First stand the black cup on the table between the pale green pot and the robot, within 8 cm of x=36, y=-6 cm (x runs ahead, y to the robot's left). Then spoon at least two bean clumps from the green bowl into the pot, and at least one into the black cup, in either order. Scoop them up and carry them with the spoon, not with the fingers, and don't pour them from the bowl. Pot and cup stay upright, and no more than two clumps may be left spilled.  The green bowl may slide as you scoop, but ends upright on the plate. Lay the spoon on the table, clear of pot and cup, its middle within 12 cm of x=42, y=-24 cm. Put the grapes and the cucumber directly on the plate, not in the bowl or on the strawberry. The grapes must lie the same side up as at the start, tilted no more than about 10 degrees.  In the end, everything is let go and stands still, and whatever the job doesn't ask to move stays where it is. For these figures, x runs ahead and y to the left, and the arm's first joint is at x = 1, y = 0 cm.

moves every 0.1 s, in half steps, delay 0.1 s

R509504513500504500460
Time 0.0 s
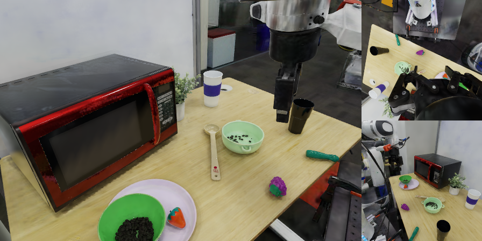C533 R554561352518598507452515414088e654469310

R519508524499508502460
R539518550497514503460
R555524573498522506464
R582534604497530510474
R601540626499534510483
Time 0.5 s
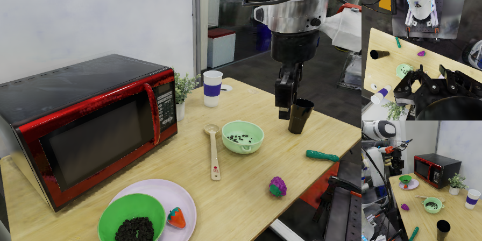C533 R558564358518598504445513418053e655469310

R614544640499536512493
R620548641499538512500
R618548639500538515500
R616548638501538513500
R615548636501538513500
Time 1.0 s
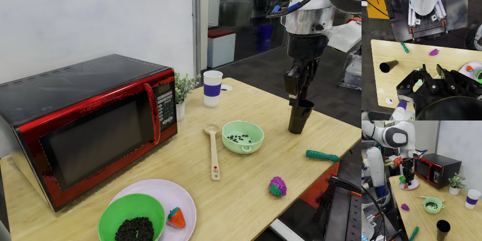C533 R580574386510599497423506437041e656469310

R614548638501536511500
R612552641501536511500
R611554643502536509500
R610556645500538508500
R611552651500538508500
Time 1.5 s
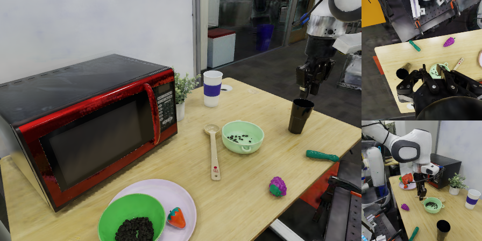C533 R601583411500600496409498459041e651468317

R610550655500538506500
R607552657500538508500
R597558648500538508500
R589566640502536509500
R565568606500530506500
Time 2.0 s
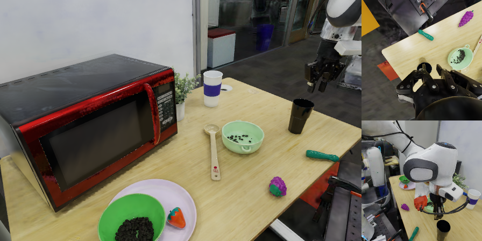C533 R621592436492600498402492484041e643467333

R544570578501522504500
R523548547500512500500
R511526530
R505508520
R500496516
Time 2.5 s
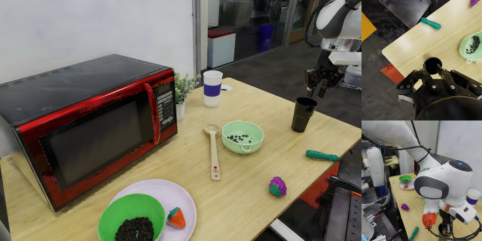C533 R627602444492600498401492494041e637469346

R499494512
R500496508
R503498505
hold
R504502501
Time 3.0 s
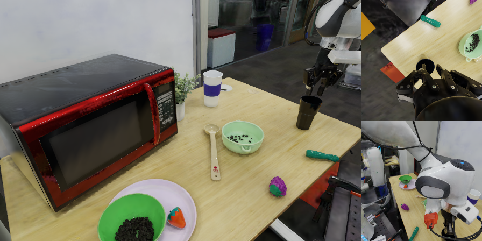C533 R626601446491600500401491494041e636469347

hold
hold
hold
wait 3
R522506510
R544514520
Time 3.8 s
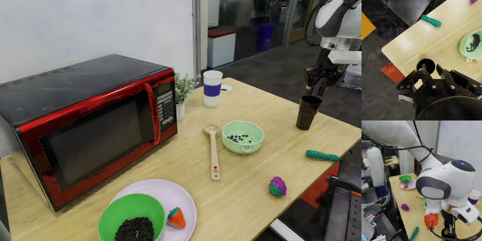C533 R627601446491600500401491494041e636470348

R563526529
R571536535
R551552528
R530562520
R511562513
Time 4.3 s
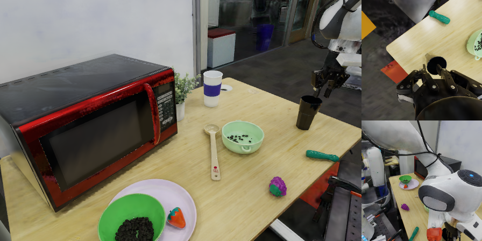C533 R637607450489599499401489494041e634472354

R502558509
R500538508
R500520508
R500506508
R500498508
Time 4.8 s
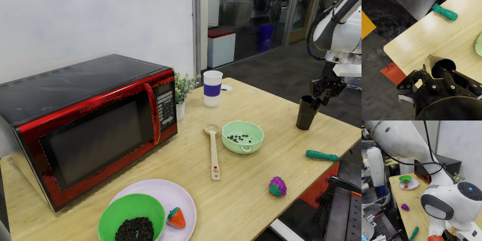C533 R638615450491600498401491494041e631475360

R498498506
hold
hold
hold
hold
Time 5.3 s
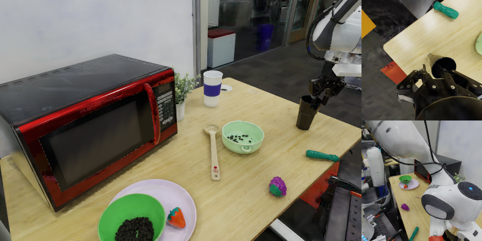C533 R637614451491600499401491494041e631475360

hold
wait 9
R500498500501500502460
R500498500499500502460
R501498498500500500462
R501498498500500500472
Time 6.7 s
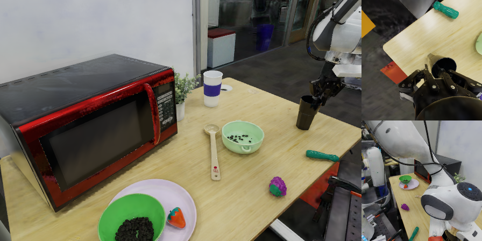C533 R638615451490600499401490494019e631475360

R499498498500500500481
R499498498500500500491
hold
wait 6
R501468502500490500497
R501438502500478500497
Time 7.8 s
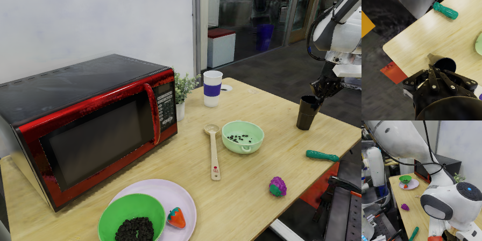C533 R637614451490600499401490494004e632474359

R495390497500458500497
R489352489498442501497
R451368458498432501497
R416400428499428502497
R382446398498428501497
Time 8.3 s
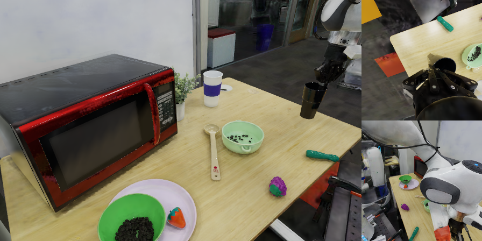C533 R634597449491600497407491465004e637470348

R361482378498428499497
R356498371498428499497
R360500372498428499497
R365496377500428500497
R368494380500428500497
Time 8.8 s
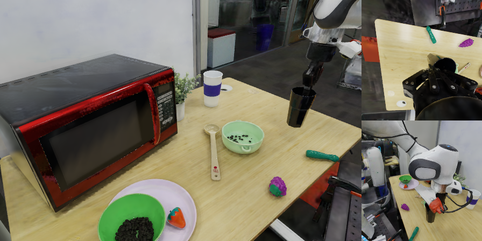C533 R604593426493599492435490425004e641467333

R369498385501428498497
R371504387501428498497
R401544412501428498497
R430582438500428500497
R466602470500438500497
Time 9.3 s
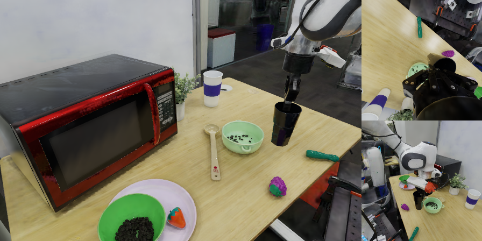C533 R581596405497600491475491404004e640467329

R487610494498450499497
R494590507496470499497
R493568513496482499497
R491548512498492499497
R488536513
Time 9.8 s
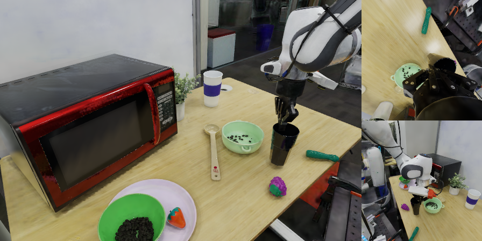C533 R581611403500600491497491400004e633467336

R488522513
R489514511
R489510511
R489506511
R489506510
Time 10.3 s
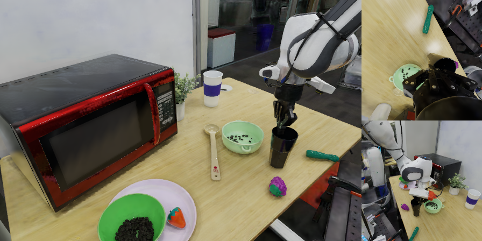C533 R581613403501600491497491400004e631468338

R489506510
R491506510
R493506511
R494504509
R497502505
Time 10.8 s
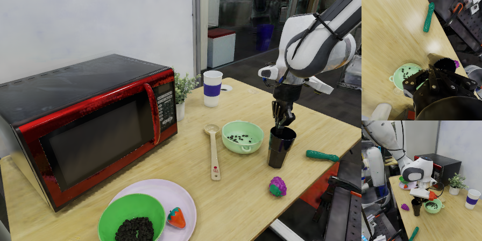C533 R579614404500600490497490400004e630468339

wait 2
R501498496
R501498496
R501498496
R501498496
R501498496
R501498496
R501498496
R501498496
R501498496
R501498496
R503498497
R503498497
R501498496
R501498496499500502537
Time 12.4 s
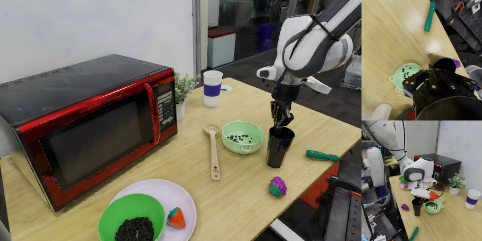C533 R579614405500600490497490401004e629468340

R501498498500500500537
R502498499500500500535
R502500499500500500525
R502500499500500500516
R502502501500500500508
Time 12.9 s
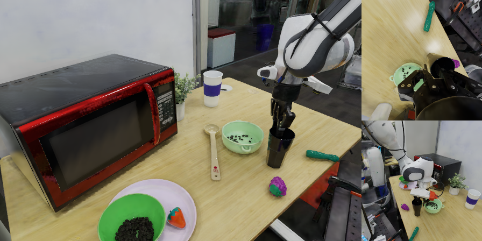C533 R579614404500600490497490401041e630468339

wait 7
R499470502500496500500
R499438502
R481420501501472496500
R464412503503448495500
R429436504506430491500
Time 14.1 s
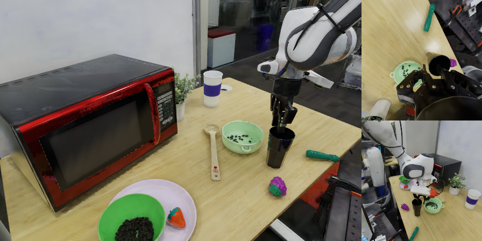C533 R578608404500600490504490401041e632468337

R398466502508422492500
R377492503509420490500
R370510507509418488500
R366520512509418488500
R365524516509418488500
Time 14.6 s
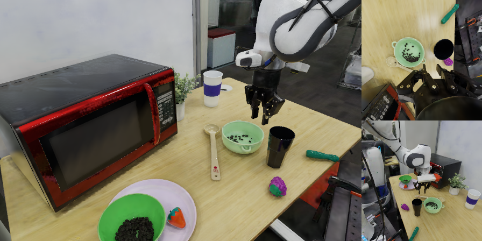C533 R557600402504600498554496416041e628468337

R371536520509418490500
R376546521511418490500
R391570521512418493505
R404588520512420495505
R421606516511422497500
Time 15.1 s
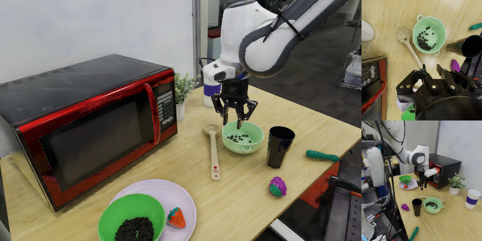C533 R539606403506600506586498449044e615472342

R432616515511424499500
R447602513508440500500
R456582509506452500500
R468552510504470499500
R475528510504482499500
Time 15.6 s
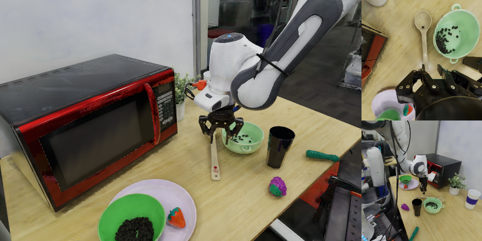C533 R530623404502599512599500488046e603479349

R479514509502492499500
R483508508
R484508506
R486510505
R491510504
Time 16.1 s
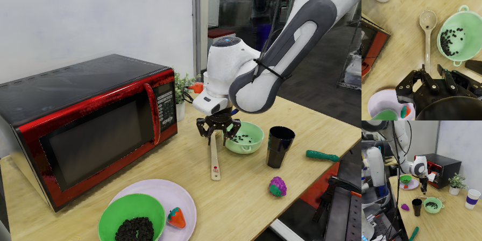C533 R528624404501599513600500491046e601481350

R493510502
R498506501
hold
hold
hold
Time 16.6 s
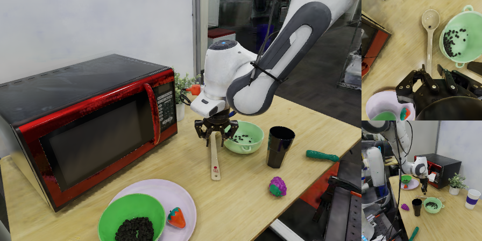C533 R527625405502599514600499492046e600482351

R502496499
R502496499
R502496499
R502496499
R502496499
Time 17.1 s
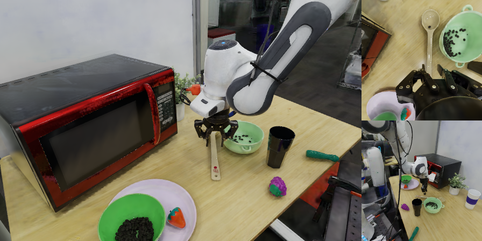C533 R527625405502599513600499491046e600482351

R502496499
hold
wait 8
R503520503
R504540507500498500500
R503556511
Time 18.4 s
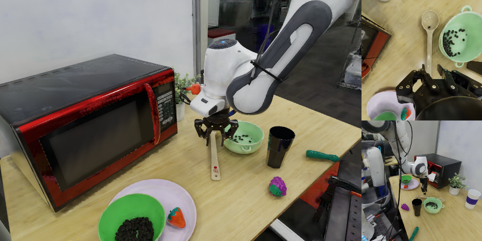C533 R528625405503599513600499491046e599482351

R500568515501496502500
R496570515
R492566514
R490556514
R488546513
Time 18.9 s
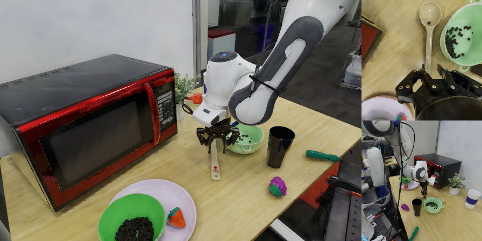C533 R530634405503599513600498493046e596486354

R486538515
R485534517
R485528517
R487522517
R488518515
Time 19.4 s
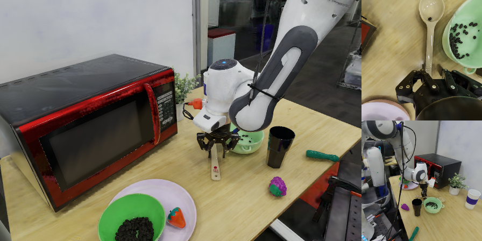C533 R530638405503599513600498493046e594488356

R488514515
R488514515
R488514515
R489514511
R492512508
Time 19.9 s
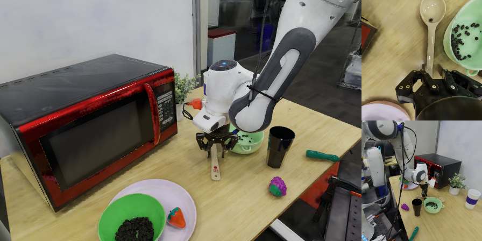C533 R529639406501599514600499493046e593489356

R495506503
hold
hold
hold
hold
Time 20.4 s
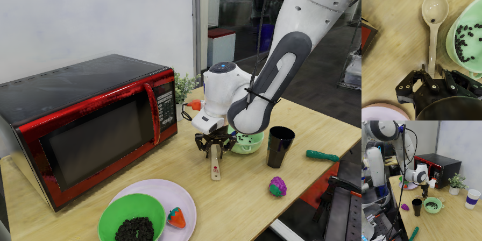C533 R528640407501599514600500493046e592490357

hold
hold
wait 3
R502498499498500499460
R502498499498500499460
R502500499498500499460
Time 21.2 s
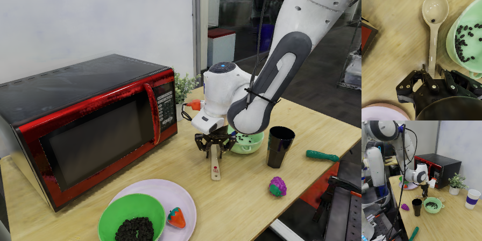C533 R528640407501599514600500493034e592490357

R505502497498500499467
R505502495498500499477
R505502495498500499481
R505502495498500499481
R505502495498500499481
R505502495
R505502495
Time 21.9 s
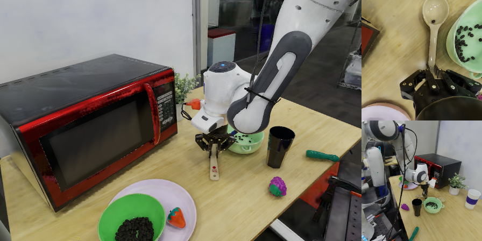C533 R527640407501599514600500493020e592490357

R505502495
R505502495
R503474495499502498490
R501446496499504498490
R495394495498508499490
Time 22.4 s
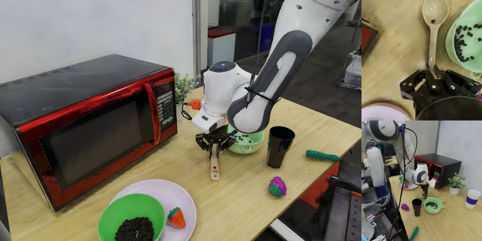C533 R529639407502599513600499492020e594488356

R486348496497512503490
R475336479497536505490
R467344462497558505490
R458378439497582505490
R449410427497598505490
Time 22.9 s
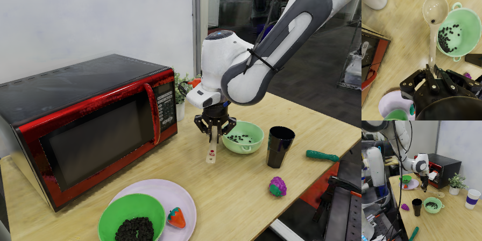C533 R526616402505600509595498468020e602480349

R442432421498606506490
R438440423498610506490
R437440427498612508490
R436438429500614508490
R435434431502614509490
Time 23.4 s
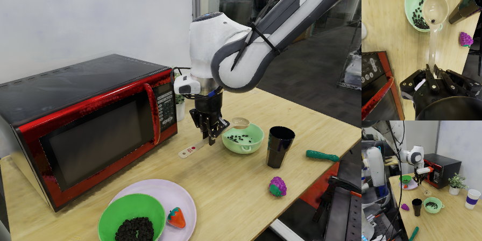C533 R519608387507600502559498420020e605476342

R437434432502614509490
R437434434501610511490
R438436436503608513490
R437436442504604516490
R436436444507602519490
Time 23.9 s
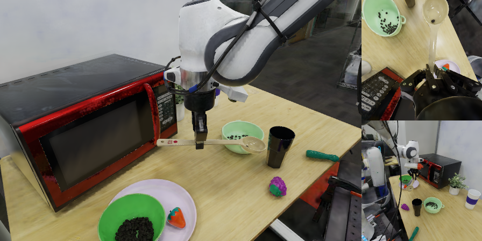C533 R510598372502600499488499401020e607474337

R435436450510596525490
R431436457515590529490
R434442468521582530490
R441446474525574531490
R441448480529566532490
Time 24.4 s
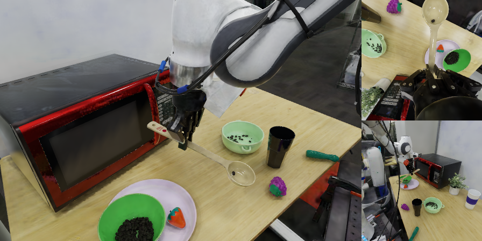C533 R500590362491599509438502422020e610472333

R443450483531562533490
R441450487533556533490
R439448490536552534490
R433446495541548534490
R428444499543548532490
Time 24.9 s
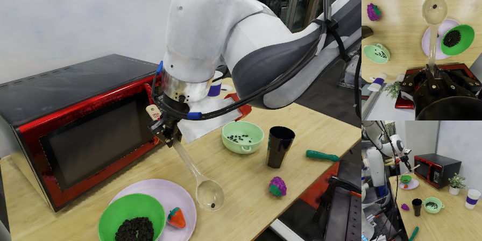C533 R493584359482592535414503448020e610472329

R422444504550546530490
R412446506556546529490
R405448506561546527490
R398450504564544525490
R395454499567542522490
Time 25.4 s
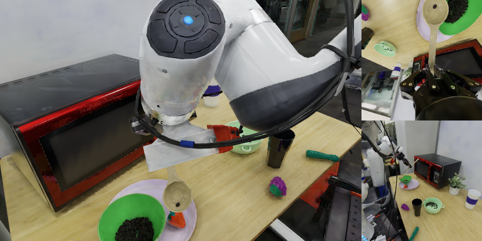C533 R486575360487572568403505476020e601477324

R394456495569542520490
R400472471572536517490
R406484450575530514490
R420506421573518513490
R434520400572508511490
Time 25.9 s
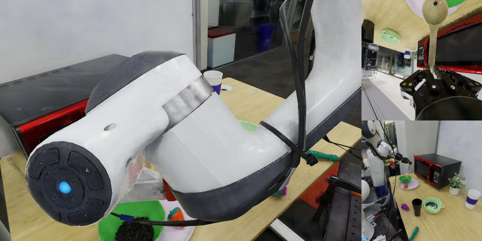C533 R477571356502537593400505500020e582492313

R446520409559500512490
R452510423547498510490
R457494453530498512490
R459482475518498511490
R462476486510496511490
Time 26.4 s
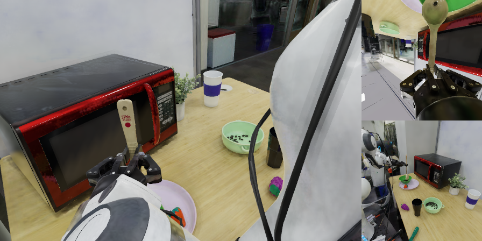C533 R474577344503512599400505503020e571509301

R468474489508496510490
R471478486506496508490
R473482485506494508490
R477486486505496505490
R485494488505496503490
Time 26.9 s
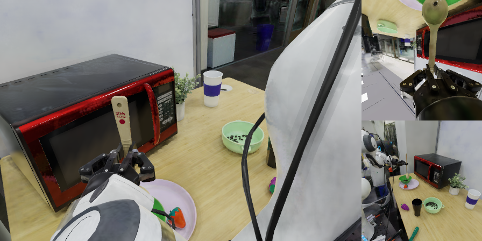C533 R471574343502510599400501502020e571511300

R491498494
hold
hold
R501500504
R503498503
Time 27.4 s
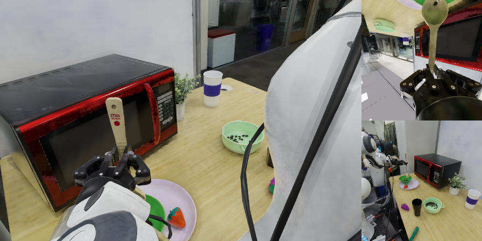C533 R470574342501508600400501501020e570514299

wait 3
R501524496508500500490
R500548494521500499490
R498570491521500499490
R496582491519500499490
R493574488511500499490
R491556487
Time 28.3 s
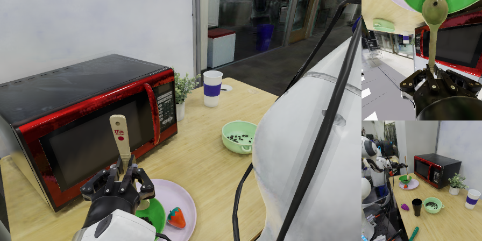C533 R471585342501500600400502501020e568521297

R489540495494500500490
R489532501485502500490
R493532519468502502490
R495540534452502502490
R498540547440502501490
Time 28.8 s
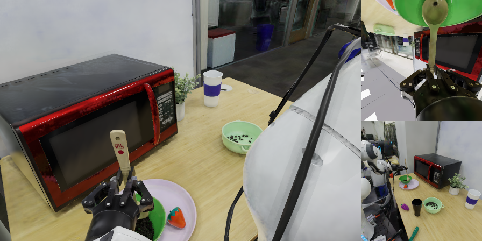C533 R469591342501506600400501501020e566523299

R505536551434502499490
R513534530436500498490
R517536505441498497490
R521538485445496496490
R523538477447496496490
